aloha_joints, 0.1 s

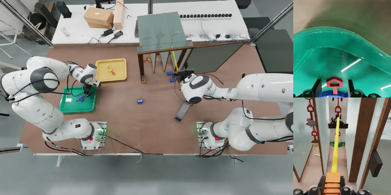R joints 70 -14 -28 -150 -112 141 130, 452 -222 249, 86 8 -51, 11 -99 3, 22. L joints 12 21 -10 -138 41 123 18, 353 644 19, -41 49 -77, -77 -64 0, 42. Camera -33 28 1051, 32 1 -95, -1 -100 -2
[0.214, 0.372, -0.170, -2.404, 0.720, 2.140, 0.308, 0.50, 1.224, -0.238, -0.487, -2.623, -1.947, 2.464, 2.269, 0.26]

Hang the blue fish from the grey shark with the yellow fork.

[0.214, 0.372, -0.170, -2.404, 0.720, 2.140, 0.308, 0.03, 1.224, -0.238, -0.487, -2.623, -1.947, 2.464, 2.269, 0.00]
